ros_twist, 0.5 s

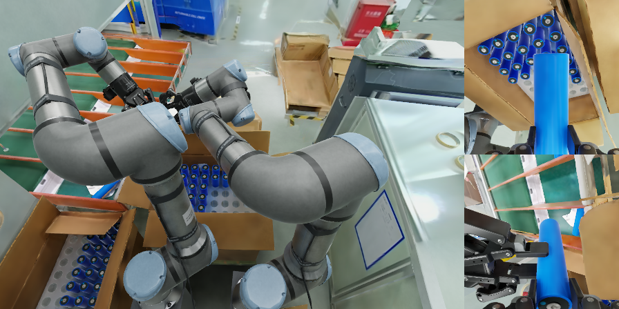R 479 217 473, -17 81 -56, -22 -59 -78, 35. L 490 265 452, -21 -59 -78, 94 -34 0, 33. Camera -124 -67 1063, 62 4 -79, 10 -99 3

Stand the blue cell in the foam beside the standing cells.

right_twist: {linear: {x: -0.004, y: -0.010, z: 0.008}, angular: {x: 0.00, y: 0.00, z: 0.00}}
right_gripper: {position: 0.000}
left_twist: {linear: {x: 0.017, y: 0.037, z: 0.035}, angular: {x: 0.01, y: -0.01, z: -0.03}}
left_gripper: {position: 0.050}
